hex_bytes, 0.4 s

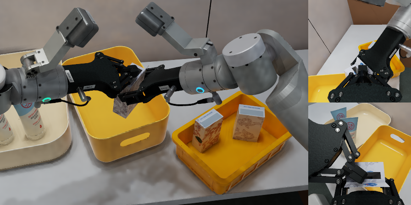R -40 509 537, -73 56 40, 48 -1 88, 54. L -34 456 524, 84 27 48, 43 21 -88, 0. Camera 760, 0 72 70, 100 -1 0

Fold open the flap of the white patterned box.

7FB800800800800800CF68D675F6F4800800800FFF
